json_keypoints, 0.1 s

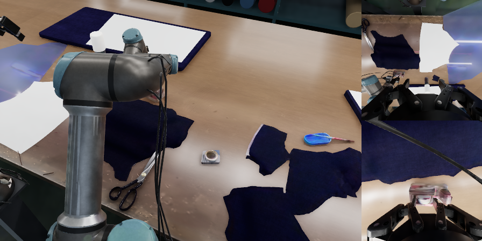R 727 52 75, 30 -5 -95, 17 98 0, 54. L 369 373 424, 48 0 -88, 0 100 0, 87. Camera -174 -508 862, 65 29 -70, 41 -91 0
{"right": {"points": [691.0, 58.1, 188.9, 721.0, 15.1, 74.7, 733.9, 88.3, 74.8]}, "left": {"points": [311.3, 373.5, 529.0, 369.0, 426.6, 423.7, 369.3, 319.7, 424.2]}}

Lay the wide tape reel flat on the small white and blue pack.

{"right": {"points": [692.5, 57.6, 172.2, 722.2, 14.5, 58.0, 735.2, 87.9, 58.0]}, "left": {"points": [311.3, 373.5, 529.1, 369.0, 427.0, 423.7, 369.3, 319.4, 424.2]}}
